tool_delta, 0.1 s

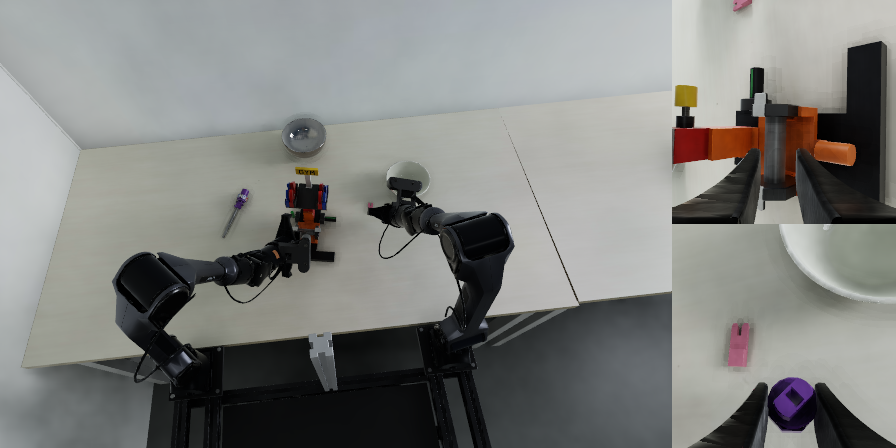R 142 946 541, -16 83 54, 98 21 -4, 25. L -105 911 448, 41 65 64, -5 71 -70, 21. Camera 998, -1 88 47, 100 1 0

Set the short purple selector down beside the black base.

R485487491499487523475 L500500500500500500499
